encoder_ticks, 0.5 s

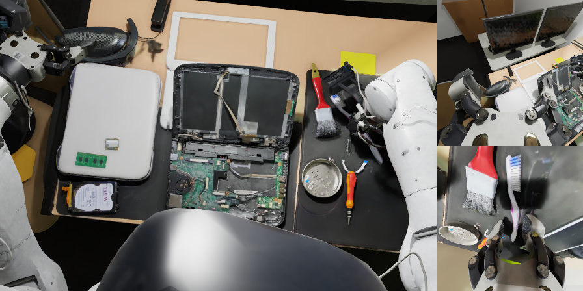R joints -28 -67 32 -49 -42 -26 79, 510 -239 27, 0 1 -100, 75 -66 -1, 39. L joints 84 -85 -124 -127 50 -33 -62, 453 350 348, 93 -25 -26, -26 -97 0, 120. Camera 177 9 1024, 20 5 -98, 26 -97 0
1733,1281,2409,1487,1575,1750,2952,39,3007,1086,640,598,2622,1676,1340,120

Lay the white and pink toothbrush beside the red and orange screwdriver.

1745,1278,2369,1511,1584,1750,2924,0,3007,1086,640,598,2622,1676,1340,120
